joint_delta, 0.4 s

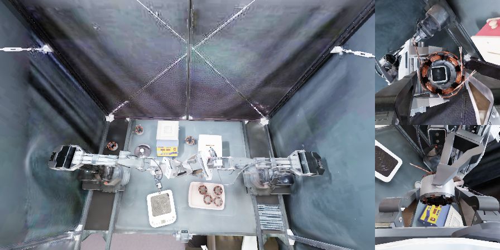R joints -2 -17 27 0 16 130, 0 -3 306, 1 89 -46, 64 35 69, 57. L joints -1 -16 28 2 14 124, -2 0 311, -1 -90 -44, 60 35 -72, 64. Camera -178 5 1151, 44 0 -90, 2 -100 1

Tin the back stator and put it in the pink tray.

R498467555500486437487 L502410535489558512501
